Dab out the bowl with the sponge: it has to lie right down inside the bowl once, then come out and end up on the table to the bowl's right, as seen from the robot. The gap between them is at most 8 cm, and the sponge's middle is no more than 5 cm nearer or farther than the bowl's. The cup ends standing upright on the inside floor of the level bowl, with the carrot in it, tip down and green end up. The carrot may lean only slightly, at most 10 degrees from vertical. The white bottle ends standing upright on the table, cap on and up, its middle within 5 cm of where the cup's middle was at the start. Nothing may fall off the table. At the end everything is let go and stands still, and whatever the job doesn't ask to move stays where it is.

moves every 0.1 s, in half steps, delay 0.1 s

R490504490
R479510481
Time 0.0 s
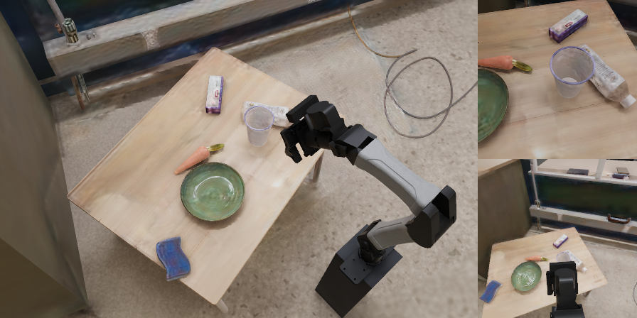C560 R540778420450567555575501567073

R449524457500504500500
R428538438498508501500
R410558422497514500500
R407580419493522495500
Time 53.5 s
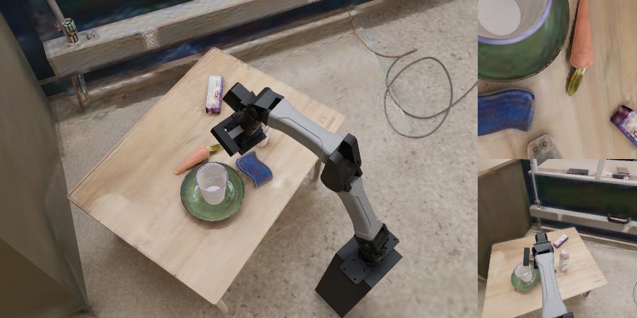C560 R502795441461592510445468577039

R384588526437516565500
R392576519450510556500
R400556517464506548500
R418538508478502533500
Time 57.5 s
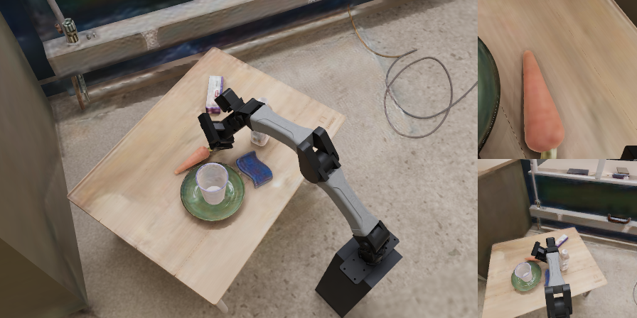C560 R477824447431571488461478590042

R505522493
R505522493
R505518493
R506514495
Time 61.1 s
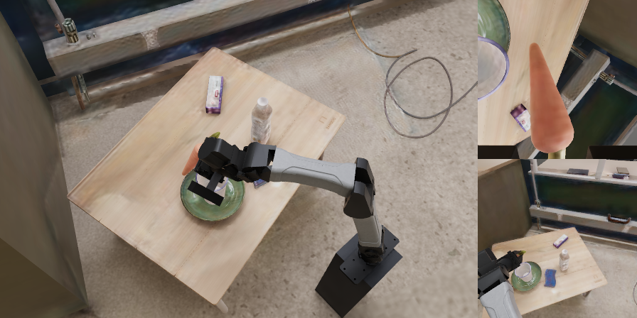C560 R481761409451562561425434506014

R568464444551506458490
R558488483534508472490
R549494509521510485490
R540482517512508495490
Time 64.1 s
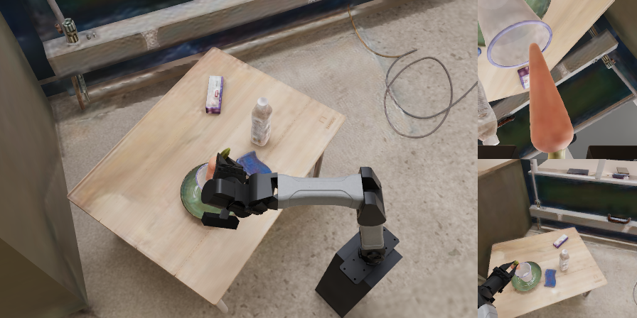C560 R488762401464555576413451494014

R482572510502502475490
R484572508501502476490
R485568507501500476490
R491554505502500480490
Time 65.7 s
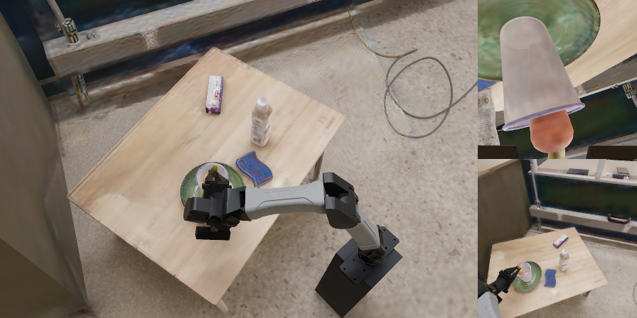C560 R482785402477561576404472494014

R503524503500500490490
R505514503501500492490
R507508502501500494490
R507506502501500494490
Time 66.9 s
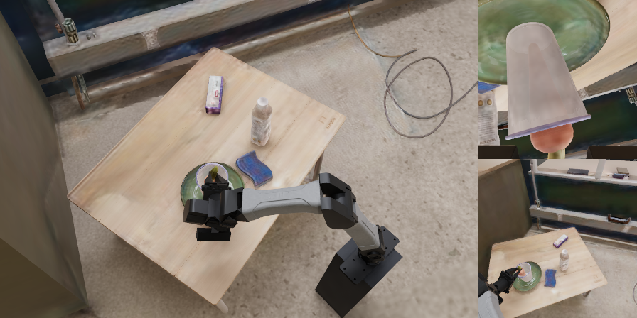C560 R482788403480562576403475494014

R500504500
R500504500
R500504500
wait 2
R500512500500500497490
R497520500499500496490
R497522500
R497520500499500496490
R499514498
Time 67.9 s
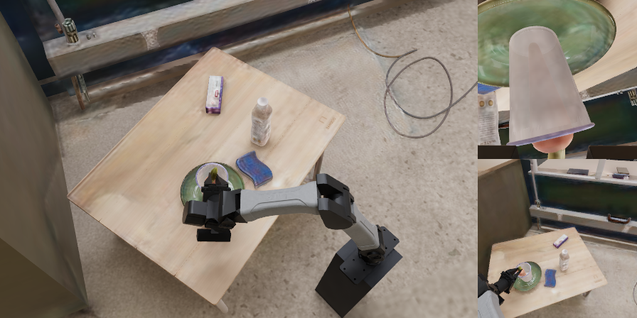C560 R482789403481562577403477494014

R499512498
R499512498497500497532
R499512498497500497532
R499512498497500497529
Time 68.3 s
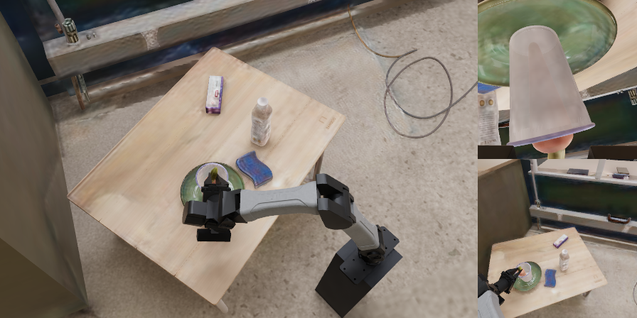C560 R482790403482562577402479494037

R497506497497500500508
R497496497
R496494498
R496494498
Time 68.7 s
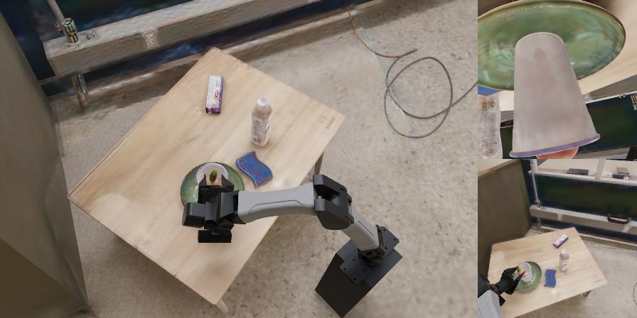C560 R482792403484562577402481494046

R496494498
R496494498
R496494498
R497492500
R498486488
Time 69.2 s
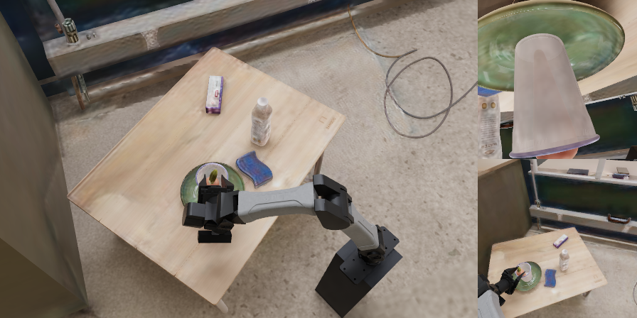C560 R482792403483563576402481494046

R501480479
R507466461
R514458447
R517452432
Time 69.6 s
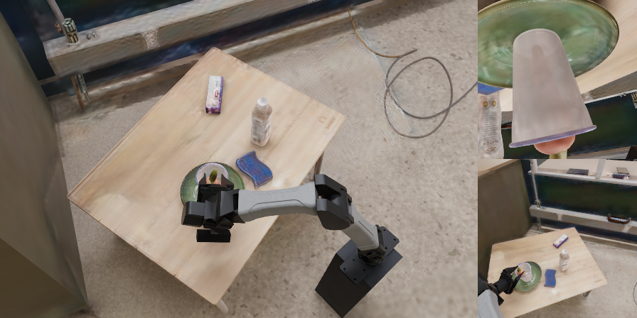C560 R482789401483563576402479496046

R520446427
R522452445
R524462463
R522478482506502498500
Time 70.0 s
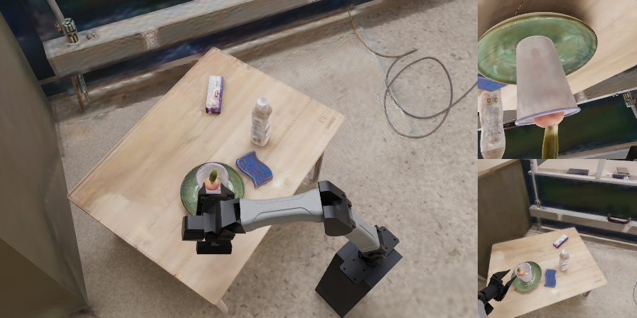C560 R482783391481564574403478494046

R516484492506502498500
R512486498507500499500
R510486500506500501500
R509484498506500501500
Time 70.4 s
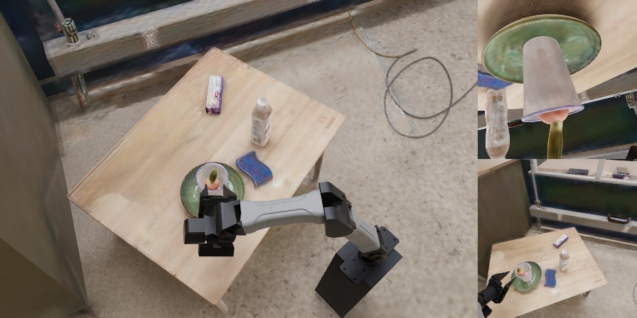C560 R484782390483565574402480495046

R509484498507500502500
R507486499506500501500
R506488498
R507490496
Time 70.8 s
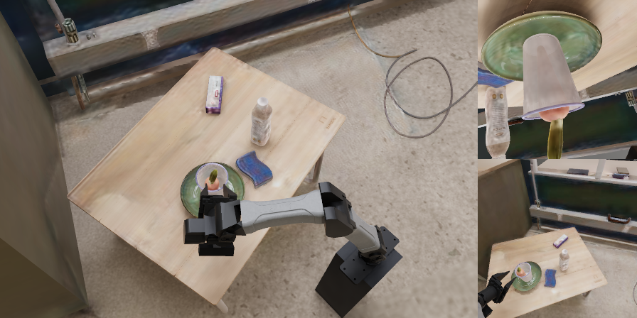C560 R484782390483563576402480495046

R507492496
R506494498
R503494500
hold
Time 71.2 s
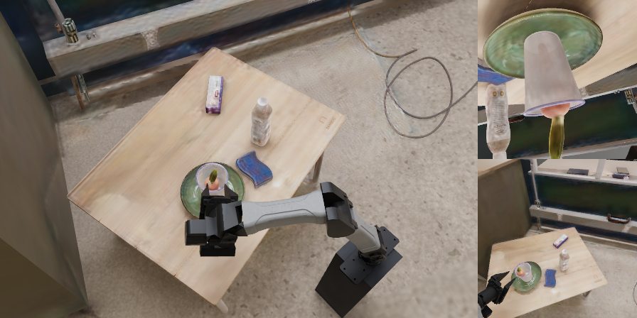C560 R485780390482563576402479494046

hold
hold
R503504500497506505500
R507508499495510509500
R523518499488524523500
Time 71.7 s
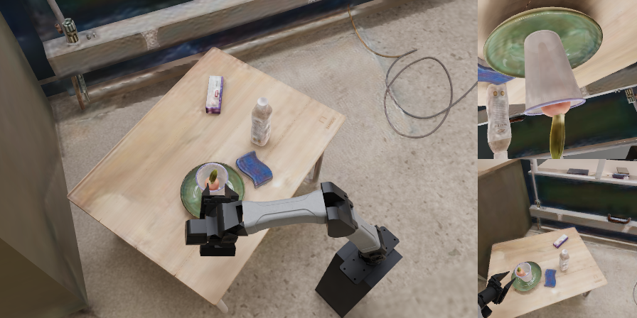C560 R485780390483563576402478495046

R537530498484538534500
R555544501477550545500
R568554504472558551500
R572560506467562558500
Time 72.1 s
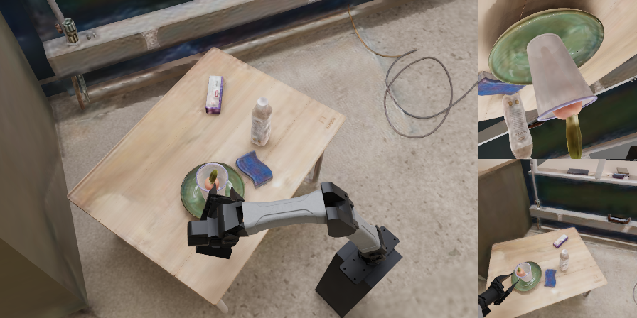C560 R492785389487564576409462516046

R570560507467564564500
R561560514465568568484
R552562519465568570484
R539562519464568573494
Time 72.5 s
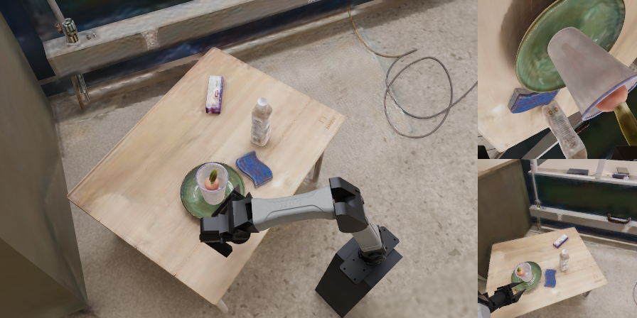C560 R504791391492569572427447543029

R534564519464568573506
R525564518464566573500
R519564520466566572500
R513564523466564572500
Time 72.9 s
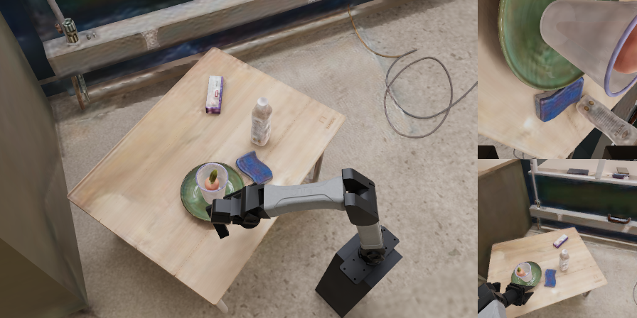C560 R516799396494576564469437572029

R506562523467564574500
R502562524467564574500
R498558525467564574500
R493558526467562574500
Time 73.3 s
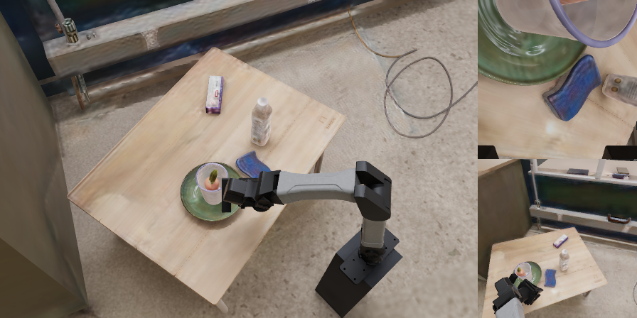C560 R523806401492581558508443582029

R490556529467562574500
R487556529469560572500
R481554531469560572500
R474554529472558573500
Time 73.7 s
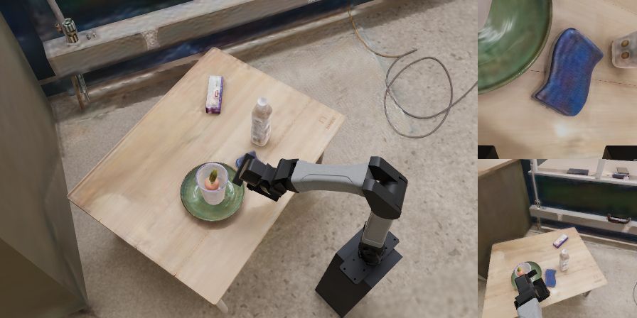C560 R529815405487585550550462578029

R470550530473556571500
R462544526478544562500
R456536526483536555500
R449528524490520542500
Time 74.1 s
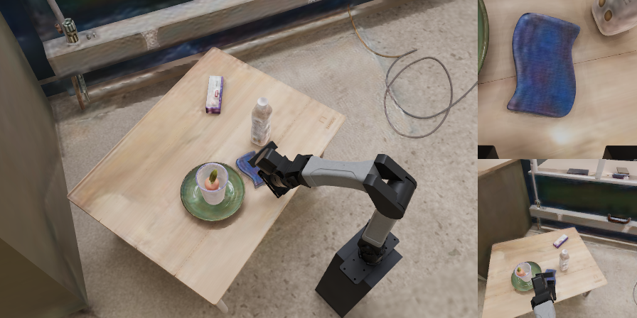C560 R532824409479586546579488560029

R448528522494510531500
R456520518497504521500
R467522514496500514500
R479526509494500508500
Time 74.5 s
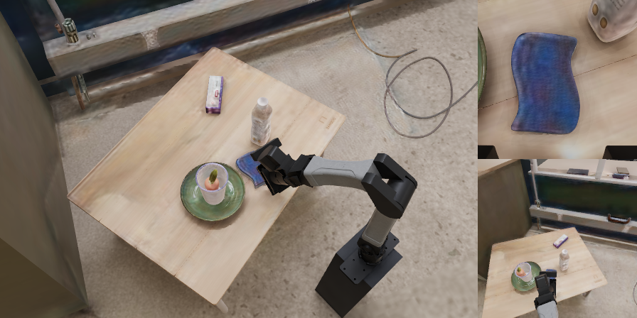C560 R527825411472584547583496556029

R484526508494500505500
R487528506494500502500
R487526506494500502500
R491520505
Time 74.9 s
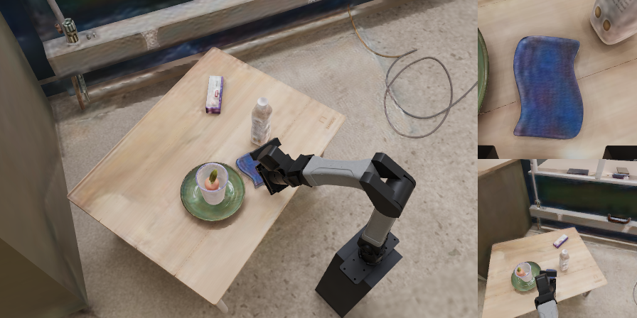C560 R526827411471584545583498556029

R491508505
R491498505
R494498502
hold
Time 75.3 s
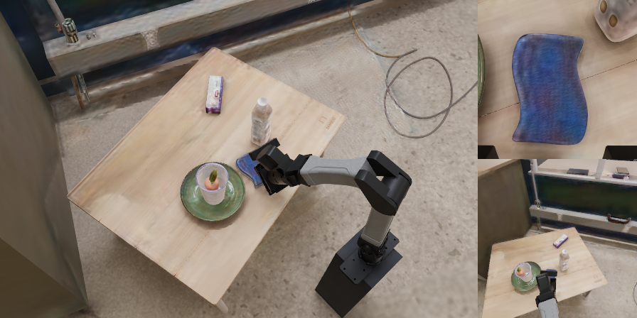C560 R525828412470584545583500556029

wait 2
R498500504
R494500508
R486498517
R476494528
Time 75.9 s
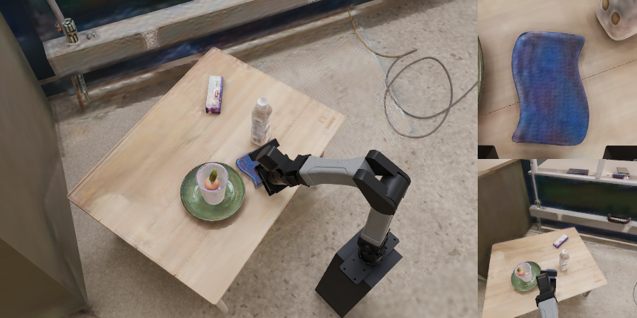C560 R525829412470585544583500556029

R468490537
R463490540
R468490537
R471490534
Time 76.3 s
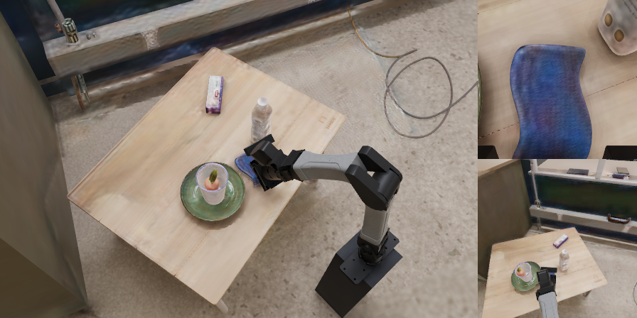C560 R521829417471585544584500555029

R479492525
R485490520
R492490512
R495490509
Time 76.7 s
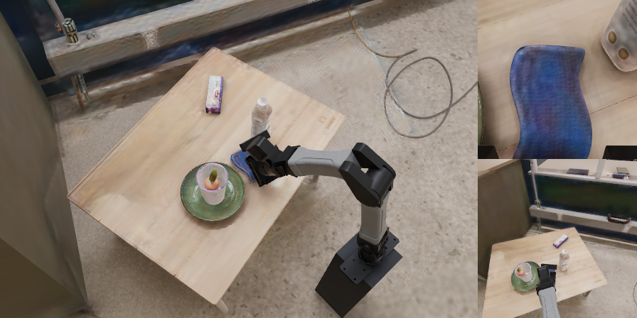C560 R518829420470585544584501554029

R498480501
R502470493503494500500
R515448477
R528428464
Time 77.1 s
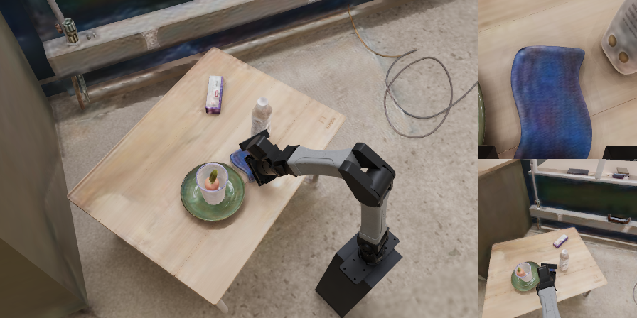C560 R518829420470584544584501555029

R539404450
R547394443
R545418445
R542448450498498491500
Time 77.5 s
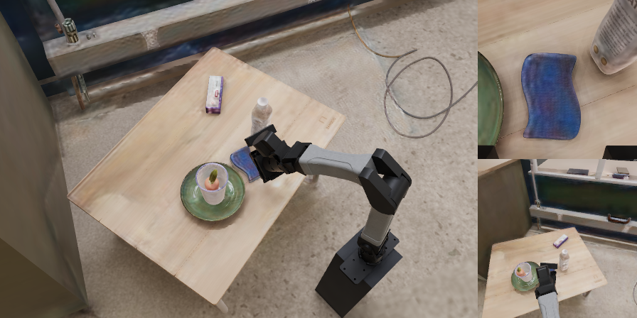C560 R521815417467582546583503555029

R534476462495498488500
R526488471495500491500
R519484479
R513480484
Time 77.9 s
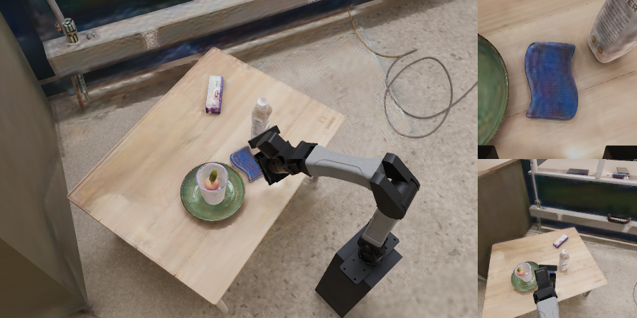C560 R524813413469584544583501556029

R510480487
R508478488
R507480489
R503484495
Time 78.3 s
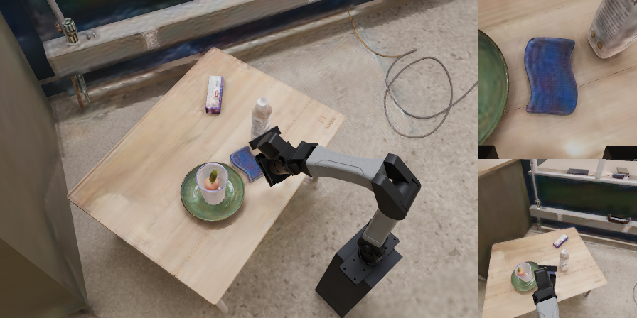C560 R525812411469585543583501556029

R503490500
R503498503
R501500504
R499498506
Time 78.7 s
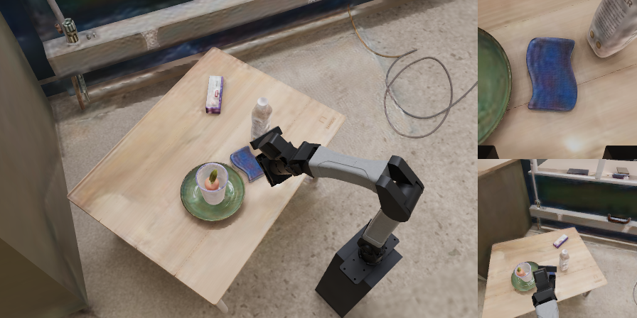C560 R526811411469585544583501556029

R498498504
R497498503
hold
hold
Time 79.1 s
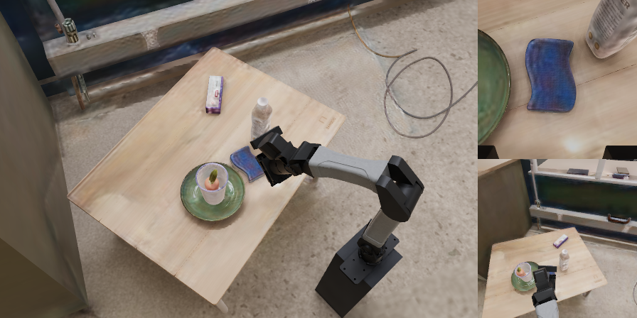C560 R526811411469584544583501556029

hold
hold
hold
hold
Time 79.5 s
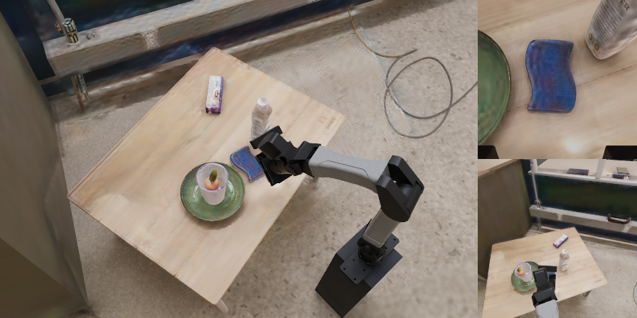C560 R526810411469584544583501556029

hold
hold
hold
hold
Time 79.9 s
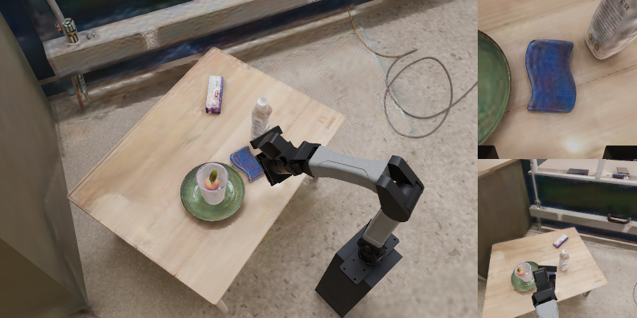C560 R526810411469584544583501556029

hold
hold
hold
hold
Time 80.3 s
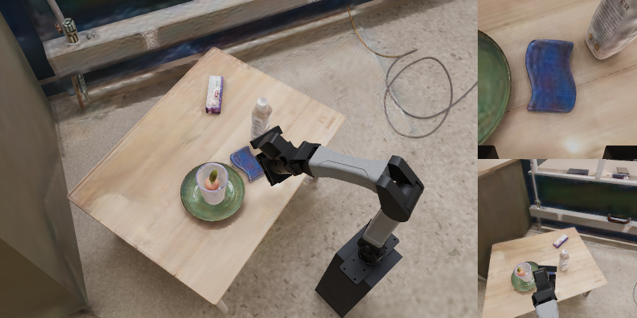C560 R526810411469584544583501556029

done
